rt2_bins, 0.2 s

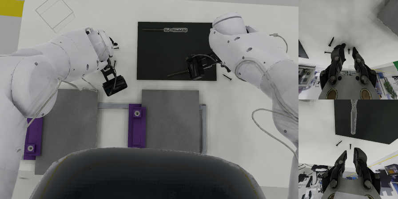R 511 -210 52, 6 -17 -98, 95 32 1, 19. L 477 198 12, 14 9 -99, -55 84 0, 20. Camera 183 0 1062, 18 2 -98, 10 -100 0

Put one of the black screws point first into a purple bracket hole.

0 128 128 128 128 128 128 214 128 128 127 128 128 128 226
